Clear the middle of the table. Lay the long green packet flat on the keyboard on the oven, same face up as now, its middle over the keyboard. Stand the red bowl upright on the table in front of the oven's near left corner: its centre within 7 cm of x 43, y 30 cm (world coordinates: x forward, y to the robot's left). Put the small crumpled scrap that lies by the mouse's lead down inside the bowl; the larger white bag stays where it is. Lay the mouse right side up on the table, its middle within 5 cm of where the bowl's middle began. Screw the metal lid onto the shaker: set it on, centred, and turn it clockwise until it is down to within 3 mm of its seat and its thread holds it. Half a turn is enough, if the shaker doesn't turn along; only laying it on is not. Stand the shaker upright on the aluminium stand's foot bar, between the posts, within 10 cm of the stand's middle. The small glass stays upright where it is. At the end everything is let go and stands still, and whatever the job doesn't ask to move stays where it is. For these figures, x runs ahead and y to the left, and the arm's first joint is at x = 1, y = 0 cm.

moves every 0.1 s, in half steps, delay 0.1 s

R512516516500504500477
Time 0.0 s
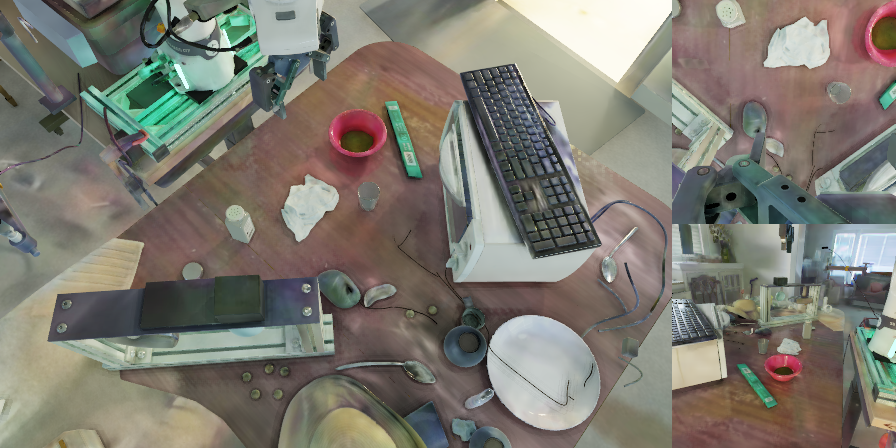C563 R483634370502600506564494576088e412548462

R525530534500508500477
R545556563498516501481
R564574587497522499491
R576590608497528499500
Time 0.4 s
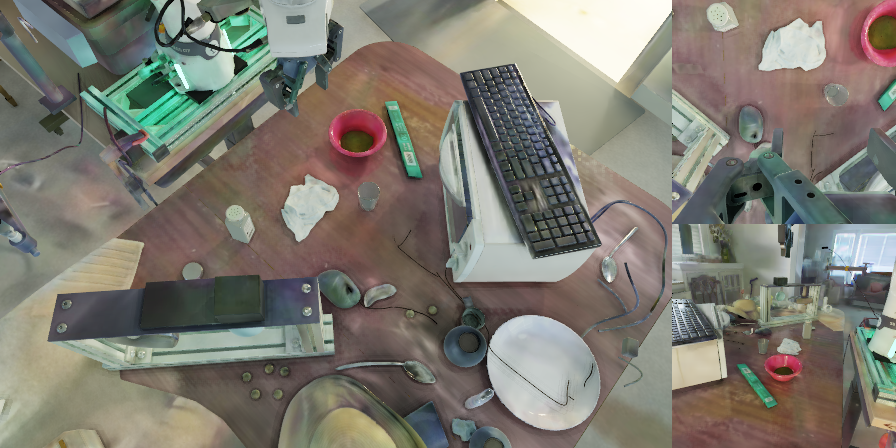C563 R486639375501600506567495574064e412548463

R579596620496532497500
R579598624495534498500
R577598625495534498500
R576598623496534497500
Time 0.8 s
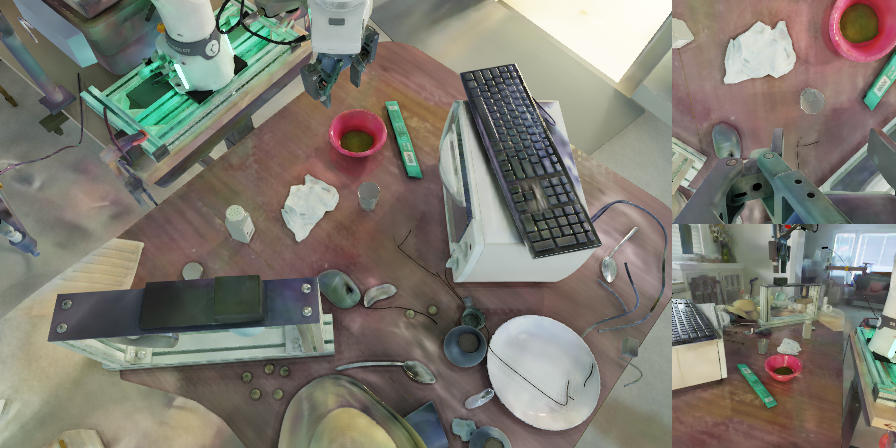C563 R499655392500600505577497564065e415548464

R577600620497536499500
R580604617497536499500
R582606616497536499500
R585608617500536500500
